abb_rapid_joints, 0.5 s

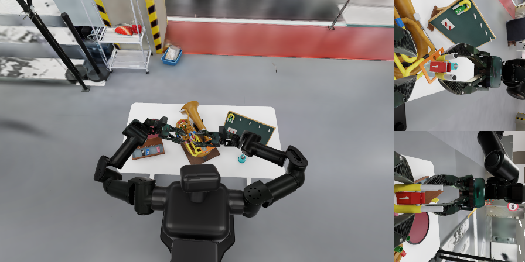R joints -78 -61 97 -118 -66 -2 21, 399 39 286, 14 96 -25, 99 -14 0, 45. L joints -31 56 -26 -115 34 32 -69, 404 97 271, -5 -86 -51, -100 5 1, 32. Camera -147 -10 1415, 47 3 -88, 5 -100 -1
T_ROB_R: MoveAbsJ [-77.6,-61.4,97.4,-118.4,-65.9,-1.7,20.7], vmax, fine, tool0;
T_ROB_R: g_MoveTo 45.5;
T_ROB_L: MoveAbsJ [-31.4,56.1,-25.6,-115.2,33.8,32.2,-69.2], vmax, fine, tool0;
T_ROB_L: g_MoveTo 32.1;

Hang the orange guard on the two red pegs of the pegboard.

T_ROB_R: MoveAbsJ [-88.8,-63.1,97.1,-120.8,-56.3,13.1,27.5], vmax, fine, tool0;
T_ROB_R: g_MoveTo 32.4;
T_ROB_L: MoveAbsJ [-17.8,59.9,-16.4,-138.4,44.6,56.3,-38.2], vmax, fine, tool0;
T_ROB_L: g_MoveTo 49.6;
